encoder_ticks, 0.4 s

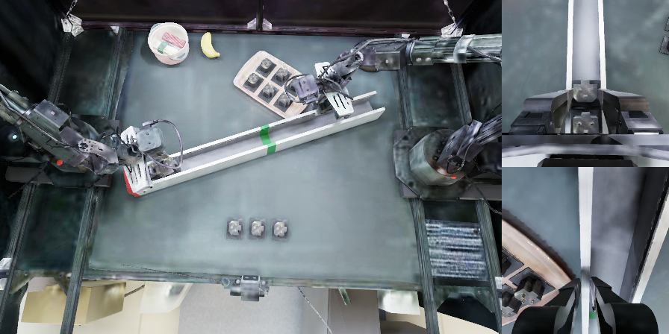R joints -31 -1 38 21 42 -66, 127 -158 61, -11 28 -95, -93 -36 0, 8. L joints -31 -24 65 49 36 -90, -42 219 81, 20 -53 -82, -94 -35 0, 32. Camera -270 -1 813, 30 2 -96, 4 -100 -1
1690,2037,2486,2285,2531,1294,8,1692,1777,2785,2605,2459,1028,32

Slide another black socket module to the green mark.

1689,2038,2485,2287,2531,1292,0,1772,1819,2749,2606,2410,1091,23
